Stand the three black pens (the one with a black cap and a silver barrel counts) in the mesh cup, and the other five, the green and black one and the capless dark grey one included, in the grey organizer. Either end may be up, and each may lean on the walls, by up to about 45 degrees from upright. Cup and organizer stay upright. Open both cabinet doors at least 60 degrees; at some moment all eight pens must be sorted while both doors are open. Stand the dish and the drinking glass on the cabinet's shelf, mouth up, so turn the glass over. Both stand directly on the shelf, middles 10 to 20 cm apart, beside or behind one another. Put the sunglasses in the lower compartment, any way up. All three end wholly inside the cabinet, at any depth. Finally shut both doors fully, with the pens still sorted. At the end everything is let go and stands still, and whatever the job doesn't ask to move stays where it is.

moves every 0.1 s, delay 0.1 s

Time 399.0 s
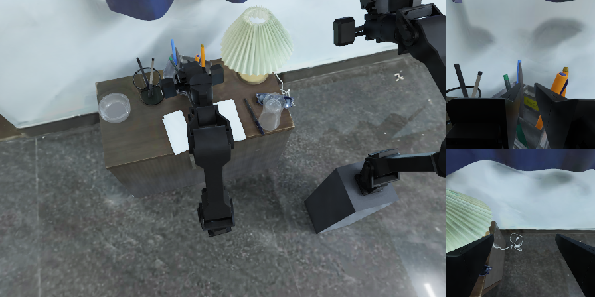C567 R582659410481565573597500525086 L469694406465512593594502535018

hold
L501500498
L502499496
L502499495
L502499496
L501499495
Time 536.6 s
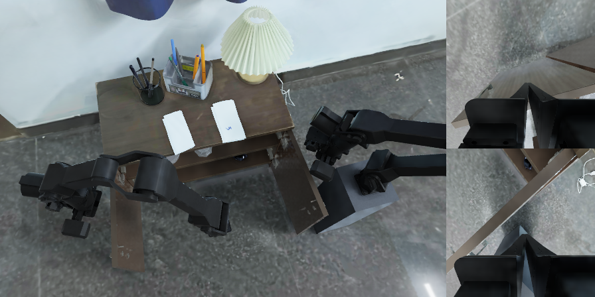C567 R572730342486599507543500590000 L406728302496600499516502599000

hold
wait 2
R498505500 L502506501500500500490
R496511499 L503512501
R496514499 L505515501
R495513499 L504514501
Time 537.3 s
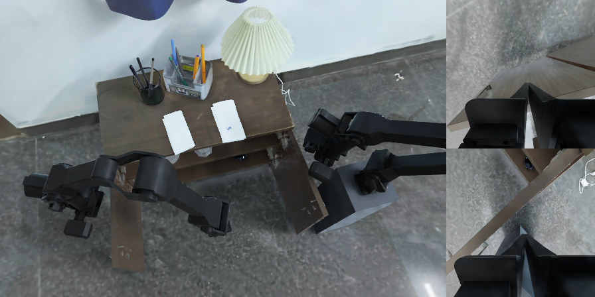C567 R571733342486599506543501590000 L407731303496600499516502599000

R494512499 L507513501
R492511498 L508512502
R490508497 L510508502
R489505495501500501500 L512505502500501502500
R486501495501499503500 L514503501500502503500
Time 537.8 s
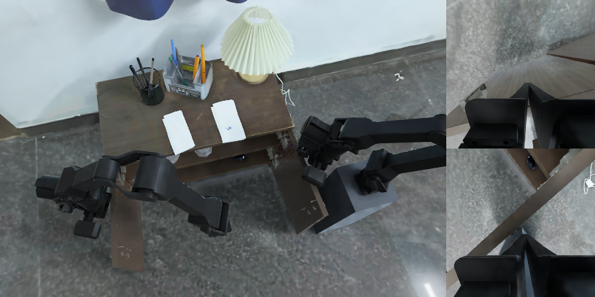C567 R566738340485599507543500590000 L412736303496600499516502599000

R485500496501499503500 L514502502501503504500
R486500496501500503500 L515502503501504504500
R484499496501501504500 L515501503501504504500
R485499497501501504500 L515501504501505504500
R485499498501501503500 L514501505501505504500
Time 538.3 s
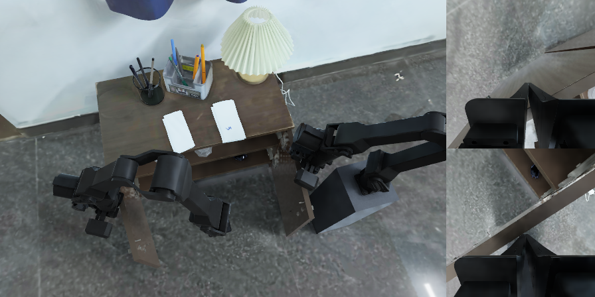C567 R560738339481598509543501590000 L418736305488599501521501598000

R484499498501502503500 L514501506501506504500
R484499499501503504500 L514501505501506504500
R484499500501503504500 L514502506501506504500
R485500500501503504500 L513501507501506504500
R484499501501503504500 L514501508502507504500
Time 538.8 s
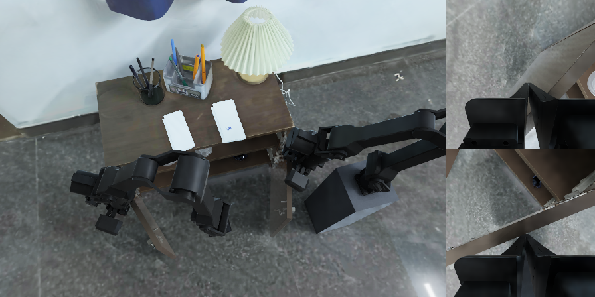C567 R552738338475596511547502588000 L425736308480598505531502595000

R484499502501504504500 L514501509502507504500
R484499502501504504500 L512501509502507504500
R485499503501505504500 L512501510501507504500
R484498504501505504500 L512501510502507504500
R485499505501505504500 L510501511502507504500
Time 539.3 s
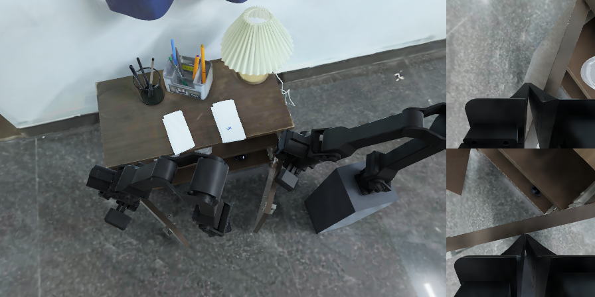C567 R545738340471594515553503584000 L431736313473596511542502591000

R485498506502506504500 L511501511502508503500
R485499506502506504500 L509500512502508504500
R485499506502506504500 L509500513502508504500
R486499507501507504500 L509501512502509504500
R486498508501507504500 L508500513503509504500
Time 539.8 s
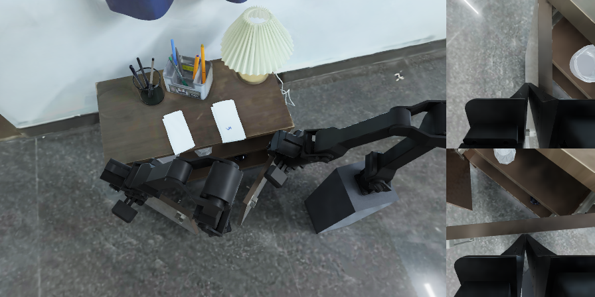C567 R539738342467592520561504579000 L435736318469594517553502585000

R487499509502507504500 L508500514503509504500
R487499510502507504500 L507500514503509504500
R487498510502508504500 L507500514503509503500
R488498510502508504500 L506500514503509503500
R488498511502508504500 L505500515503509503500
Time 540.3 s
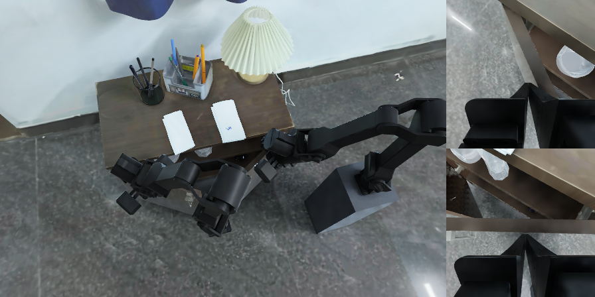C567 R533738347464589528571506570000 L439736325466590527566502575000

R489499511502508504500 L504500514503508503500
R490499510502507504500 L504500514503507503500
R493499508501505503500 L503500510502505502500
R494498507501505502500 L502500509502505502500
R494499508501505502500 L501500509503505502500
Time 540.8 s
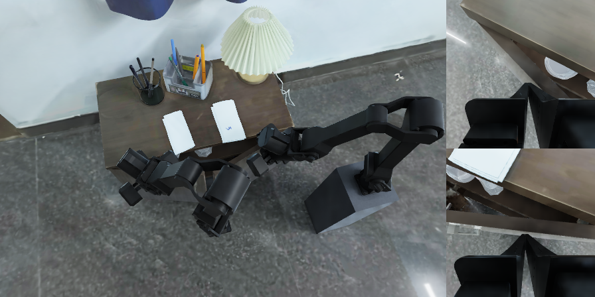C567 R529737351463587534577508563000 L440736330466587535573502568000

R494499508501506503500 L502501509502505502500
R496499506501503502500 L501500506501503501500
R497499505501503501500 L501500505501503501500
R496499506501504502500 L501500506502503501500
R496499507501504502500 L501500507502503501500
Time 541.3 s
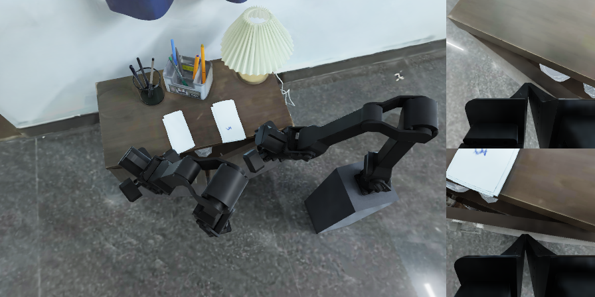C567 R527737354463585538581509557000 L441736334466585540578502563000

R497500506501504501500 L500500507502503501500
R497500504501503501500 L501501505501503501500
R497499504502504502500 L501500505502503501500
R497499505502504502500 L501500505502503501500
R497499505501505502500 L501500505502504502500
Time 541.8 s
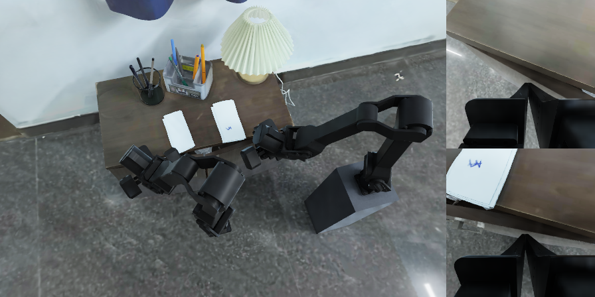C567 R526737356464583542584510553000 L441736336466583544580502560000

R498499505501505502500 L501500505502504502500
R497499505502505502500 L501500505502504501500
R498500504501503501500 L500500504
R498499504 L499500503
R499499503 L499500503
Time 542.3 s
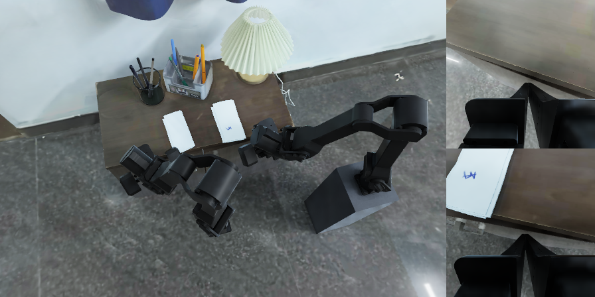C567 R525737359465582546588512547000 L441736338467581548583502555000

R498499503 L500500504
R498500504 L499500504
R498500504 L499500504
R498499504 L499500503
R499499504 L499500503
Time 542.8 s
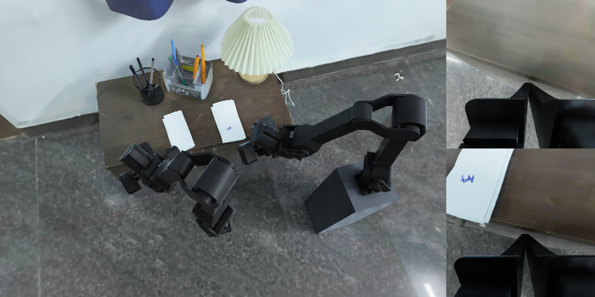C567 R524737360465582545587512547000 L441736339467582547583502555000

R498499503 L499499503
R498499502 L499498503
R499499502 L499499503
R499499502 L499499503
R499499503 L499498503
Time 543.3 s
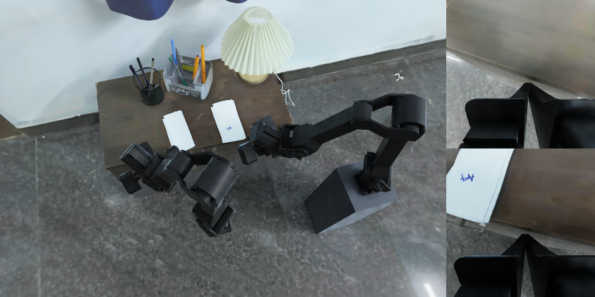C567 R524737360465582545587512548000 L441736339467582546583502556000

R500499502 L499498503
R499499502 L499498503
R499499502 L499498502
R499499502 L500499502
R500500503 L499498503
R499499503 L499498503
R499499503 L499498502
R499499502 L498498503
R501497497 L500496498
R502496491 L502495492
R503495489 L503494489
R503495488 L503495488
R502496493 L502497493
R502494495500500500540 L502495494500500500540
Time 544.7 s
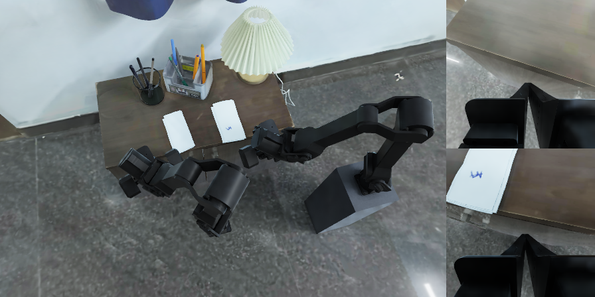C567 R525735355465582546587512547000 L442734335467581548583501555000

R503491495500500500540 L502491494500500500540
R502488494500500500540 L502488493500500500540
R501487494500500500540 L502486495500500500540
R501486495500500500539 L501486495500500500538
R502486495500500500528 L502486495500500500528
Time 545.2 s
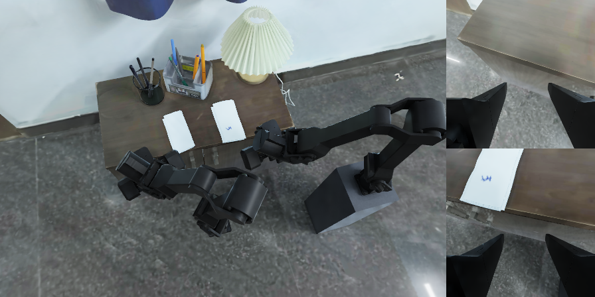C567 R526730353465582546587511547079 L443728333467581548583501555079

R501486495500500500507 L501486494500500500507
R501486495 L501487494
R500491496 L501492497
R500497499 L500497500
L500499500
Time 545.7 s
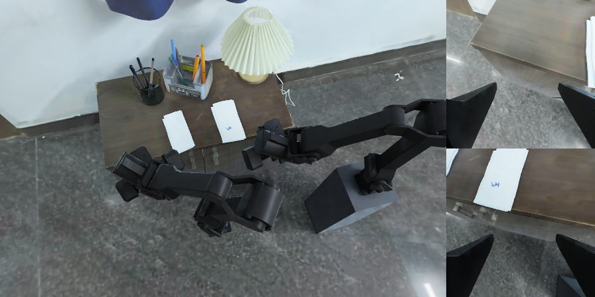C567 R526725351465582546587511547086 L443723331467581548583501555087

hold
hold
hold
hold
hold
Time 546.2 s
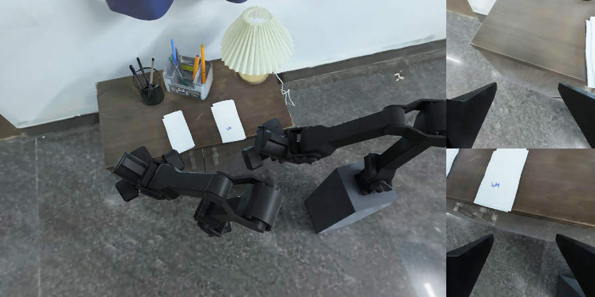C567 R526725351465582546587511547086 L443723331467581548583501555087

hold
hold
hold
hold
hold
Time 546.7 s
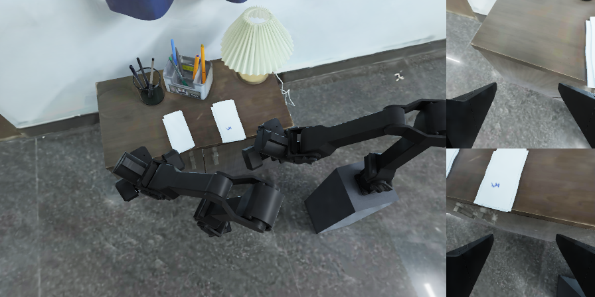C567 R526725351465582546587511547086 L443723331467581548583501555087

hold
hold
hold
hold
hold
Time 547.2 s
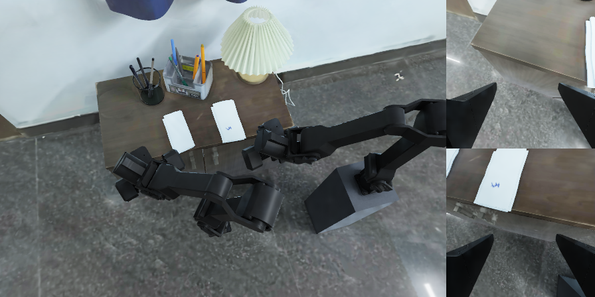C567 R526725351465582546587511547086 L443723331467581548583501555087

done
